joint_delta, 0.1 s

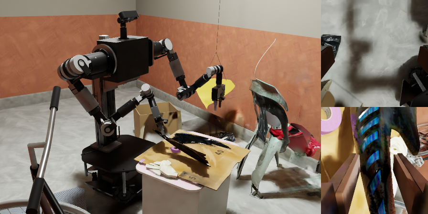R joints 116 -108 -137 -92 -47 108 -6, 419 -156 121, 66 -44 -61, 26 -62 74, 29. L joints -114 -86 106 -108 -12 129 -21, 491 469 120, 1 1 -100, 0 -100 -1, 74. Camera 1332 -1541 902, -53 78 -34, 83 56 0

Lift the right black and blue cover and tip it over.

R513487455548468510480471
